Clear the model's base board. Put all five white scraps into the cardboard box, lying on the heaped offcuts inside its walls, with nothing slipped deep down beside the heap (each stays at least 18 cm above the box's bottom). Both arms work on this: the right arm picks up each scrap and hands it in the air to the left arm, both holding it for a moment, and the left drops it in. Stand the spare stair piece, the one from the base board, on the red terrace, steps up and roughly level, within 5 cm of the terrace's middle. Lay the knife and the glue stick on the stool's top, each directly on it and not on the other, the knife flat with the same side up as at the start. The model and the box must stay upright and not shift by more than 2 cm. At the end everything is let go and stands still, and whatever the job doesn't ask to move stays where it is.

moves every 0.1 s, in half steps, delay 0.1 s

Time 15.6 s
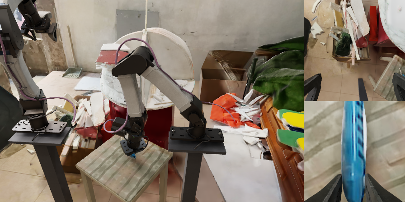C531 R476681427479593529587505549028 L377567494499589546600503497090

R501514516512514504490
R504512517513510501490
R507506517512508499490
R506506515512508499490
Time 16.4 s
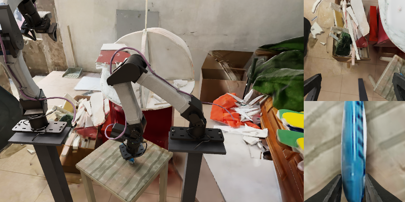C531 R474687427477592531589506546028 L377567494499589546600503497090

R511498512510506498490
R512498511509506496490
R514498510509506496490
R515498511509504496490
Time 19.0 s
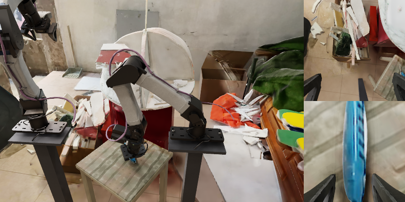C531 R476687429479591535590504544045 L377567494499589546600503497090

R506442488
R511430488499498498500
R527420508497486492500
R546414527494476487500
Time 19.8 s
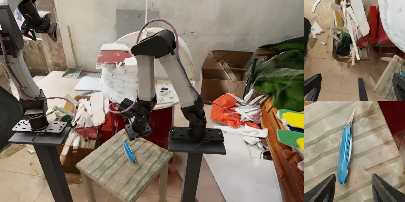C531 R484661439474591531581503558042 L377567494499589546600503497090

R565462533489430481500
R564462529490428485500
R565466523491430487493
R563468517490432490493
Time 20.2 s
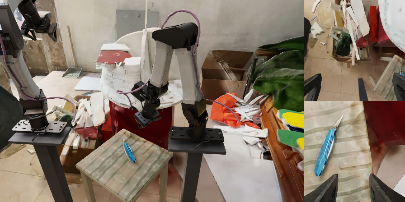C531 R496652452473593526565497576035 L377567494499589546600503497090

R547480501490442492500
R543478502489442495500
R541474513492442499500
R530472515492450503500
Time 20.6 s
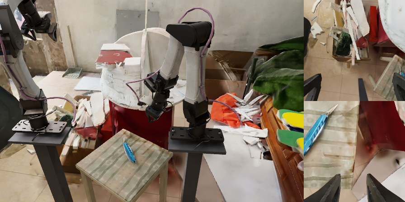C531 R507648458474595518545496589032 L377567494499589546600503497090

R529466524496450505493
R529464524495446506493
R524468520493452507500
R525464529493452507500
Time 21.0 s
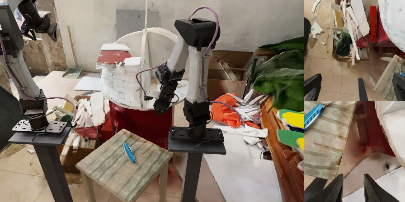C531 R516643468472595515528494596025 L377567494499589546600503497090

R522464528493450507500
R519470521490454507500
R523474523489454508500
R520478518486452508500
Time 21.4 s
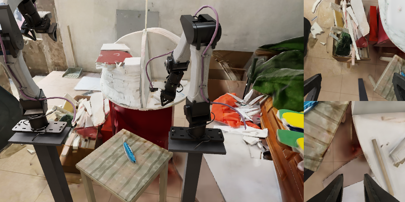C531 R522636479470595512509491599025 L377567494499589546600503497090

R519478521486456508500
R510484518487458509500
R501494509485462510500
R497502502484468511500
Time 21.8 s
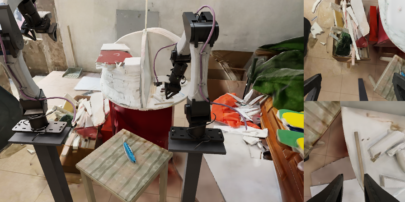C531 R526632489469595507490490599025 L377567494499589546600503497090

R494502499485474510500
R492500496486480512500
R486506490488488511500
R482512485486492512500
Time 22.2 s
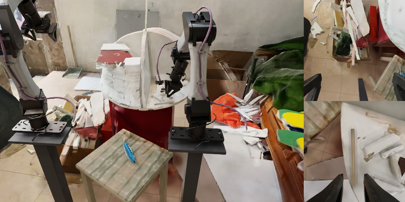C531 R527632493469595503479491597025 L377567494499589546600503497090

R479518483486496512500
R476520487486496512500
R476518490488498511500
R478514493491498511500
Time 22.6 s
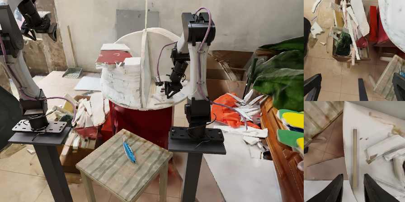C531 R527635492469595499478493597025 L377567494499589546600503497090

R477508494492498510500
R478504493492498510500
R480504492492500510500
R483504493491500511500
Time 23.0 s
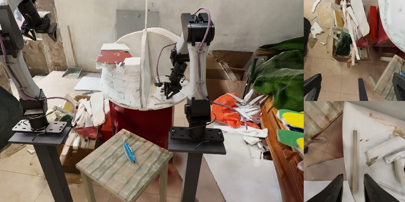C531 R526635493469595500478493597025 L377567494499589546600503497090

R484504491491500511500
R484504491491500509500
R490502490493500507500
R494500492495500503500
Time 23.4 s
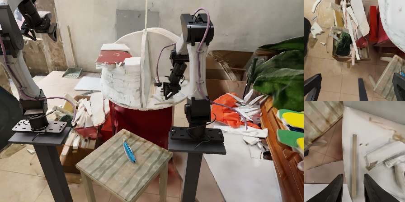C531 R524636493465594498477494597025 L377567494499589546600503497090

R498500494
hold
hold
hold
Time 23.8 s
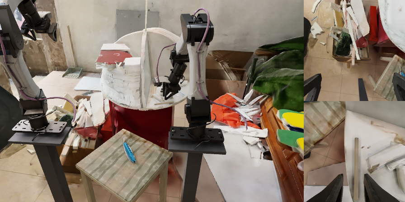C531 R524636492464593496477495597025 L377567494499589546600503497090

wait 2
R500512503
R501522504500502500500
R500530507
R500530510
R500522510
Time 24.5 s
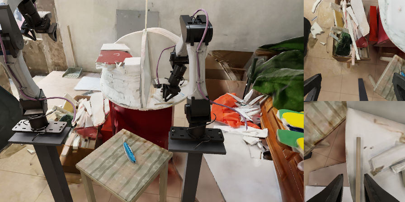C531 R524640492464593495478497597025 L377567494499589546600503497090

R501518509
R500518507
R502520506
R501520504
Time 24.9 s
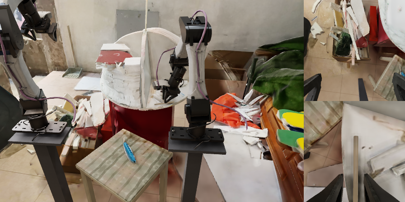C531 R524642493464593495478496597025 L377567494499589546600503497090

R501522504
R501518504
R501514502
R501508502
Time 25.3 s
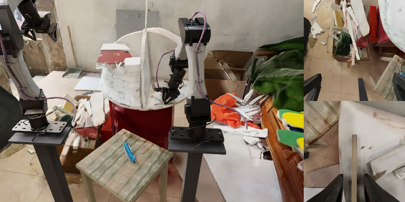C531 R524644494464593495478496597025 L377567494499589546600503497090

R502504499
R502504499
R502504499
R502504496
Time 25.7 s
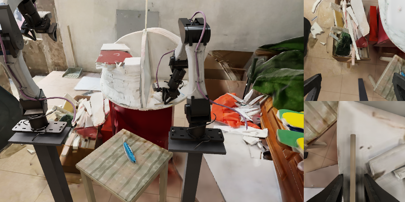C531 R524644494464593496478495597025 L377567494499589546600503497090

R502504496
R502502496
hold
hold
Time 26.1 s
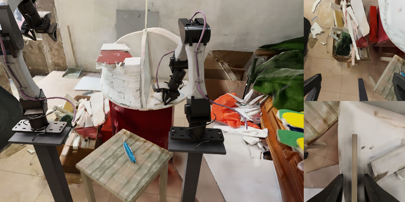C531 R524645494464593496478496597025 L377567494499589546600503497090

R500500500500502500474
R500500500500502500475
R500498500500502500492
R500498500500500500495
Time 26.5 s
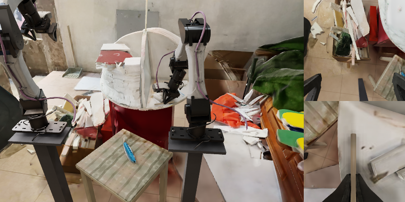C531 R524645493464593496479496598006 L377567494499589546600503497090

R500498500502500499495
R501498502502500499495
R500482510507500500495
R499464520513500501495
R499446516513500501495
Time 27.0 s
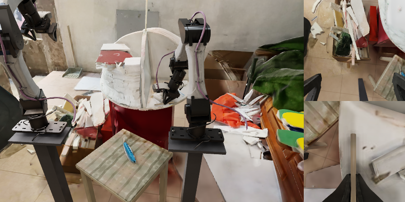C531 R524645493464593497479495598006 L377567494499589546600503497090

R498432511510500500494
R491438477504510499494
R487452446500520500494
R484466435499522498494
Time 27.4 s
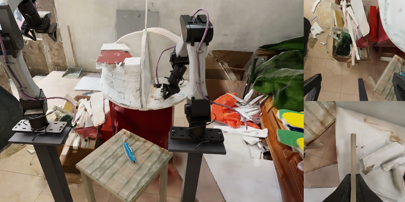C531 R523637491463593502483491598006 L377567494499589546600503497090

R481490435499526498494
R478508444500532497494
R478520440500536497494
R482512467505530497494
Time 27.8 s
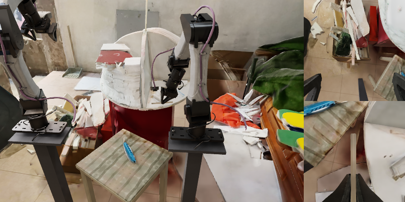C531 R519638474464593500494498600006 L377567494499589546600503497090

R473512479508534497494
R465516485510538498494
R458524468509540499494
R451528471507544500494
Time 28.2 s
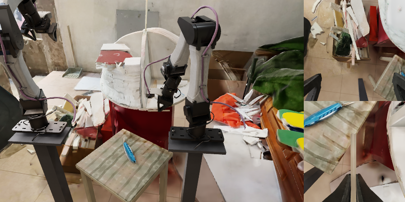C531 R514643463467594502507500600006 L377567494499589546600503497090

R444526486510548500494
R440522498512550504494
R438526502511552505494
R436534499508554504494
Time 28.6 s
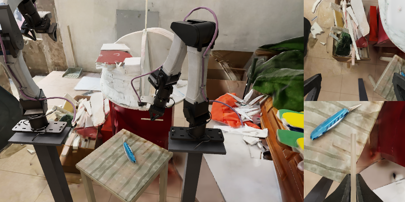C531 R505648454469595507524500597006 L377567494499589546600503497090

R435532501508552504494
R431530502509554506494
R429530503510556508494
R426526505511554509494
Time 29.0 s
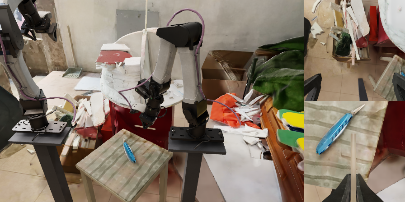C531 R495655445473596510542502591006 L377567494499589546600503497090

R418524508514554512494
R414524509515554514494
R418524508514552512494
R419528503514552512494
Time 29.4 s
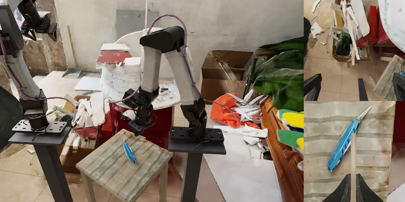C531 R483662440475596516560502580006 L377567494499589546600503497090

R420528500514552512494
R426528498514550512494
R427534497511550512494
R431538495512550511494
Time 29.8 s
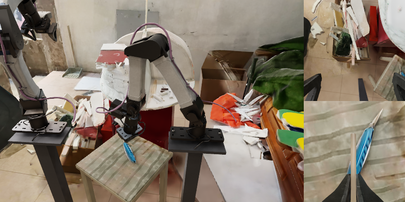C531 R470668435476594523574503567006 L377567494499589546600503497090

R434544493511548509494
R451548493512542506494
R467548501511536505494
R481544508511528502494
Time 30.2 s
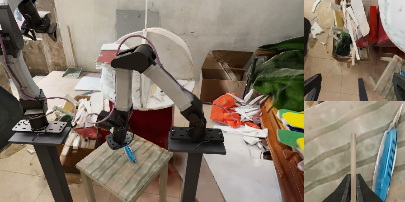C531 R459677430477594527585505552006 L377567494499589546600503497090

R485536510511522502494
R488528511511516502494
R489524512511510502494
R493520515511506502494
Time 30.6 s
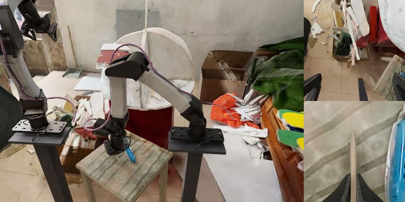C531 R458683429480594529589505545006 L377567494499589546600503497090

R494516516511504502494
R491514516512502504494
R487514516512502504494
R484514516513502505494
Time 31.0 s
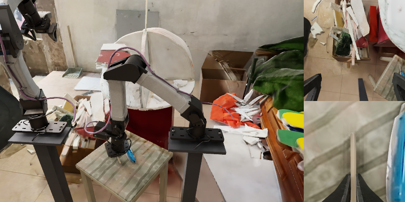C531 R459686429481594529590504544006 L377567494499589546600503497090

R485514518512502504494
R487508516512502504494
R487502516512502504494
R489498515512502504494
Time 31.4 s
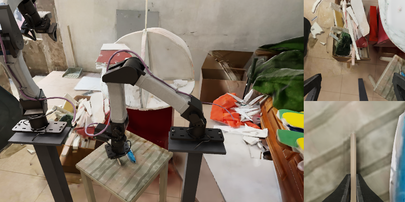C531 R458688429481594529590504544006 L377567494499589546600503497090

R489498515512500504494
R489498515512500504494
R489498515512500504494
R491500511510500503494
R493500507507500503494
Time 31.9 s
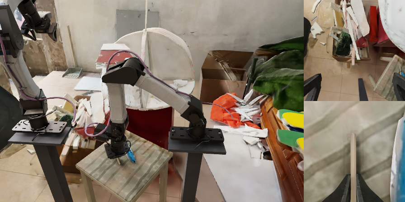C531 R457688430480592533590504544006 L377567494499589546600503497090

R496500505
hold
hold
hold
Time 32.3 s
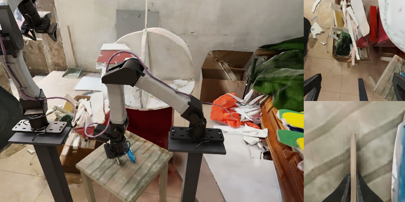C531 R457688431479592534590504543006 L377567494499589546600503497090

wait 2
R502500499499500498518
R502500499499500498518
R502500499499500498514
hold
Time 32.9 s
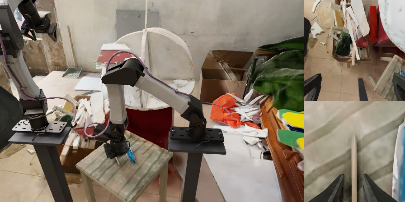C531 R456688431479591535590504543023 L377567494499589546600503497090

R503500498
R503500498
R505482494
R505464489
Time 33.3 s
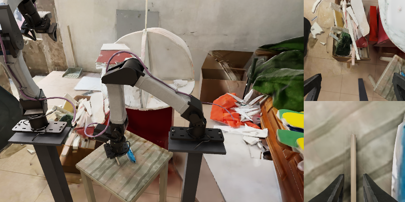C531 R457688431480592534590503543023 L377567494499589546600503497090

R508438487
R506412488
R523392506504512509500
R550388523507520510500
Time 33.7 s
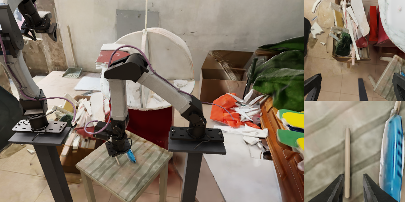C531 R460679429481592534590502544023 L377567494499589546600503497090

R583398542510528508507
R597408559512532506507
R589422565512534506509
R576432559512530506506
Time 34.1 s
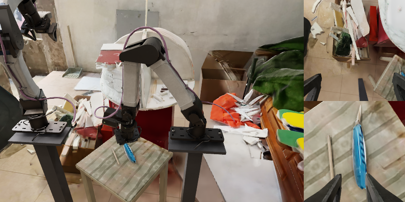C531 R474665435485591540595502532032 L377567494499589546600503497090

R563438551510526508500
R545454537509518506500
R547456540509518506507
R551454542511518505507
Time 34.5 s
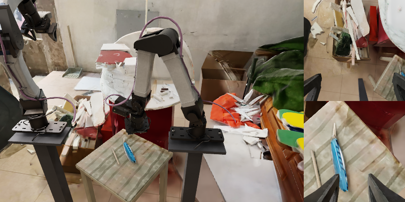C531 R481658440487589544598504522038 L377567494499589546600503497090

R564446550511520505500
R546454541510516503500
R544456542510514503500
R551458545510512500500
